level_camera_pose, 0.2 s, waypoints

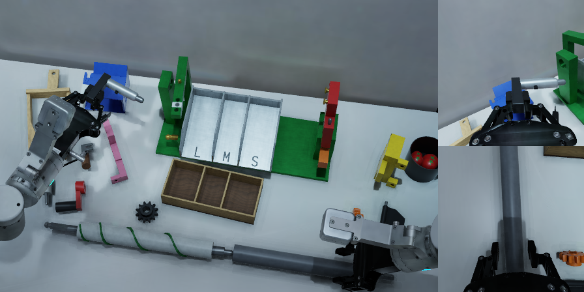R 202 996 339, -48 87 15, 17 -8 98, 40. L -216 917 614, 42 10 90, 88 20 -43, 14. Camera 1043, 0 87 49, 100 0 0
R551749335452587515517492598040 L446729403542510590588520457014

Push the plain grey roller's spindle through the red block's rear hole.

R551749335453587515517492598041 L445729406533506594594510466000
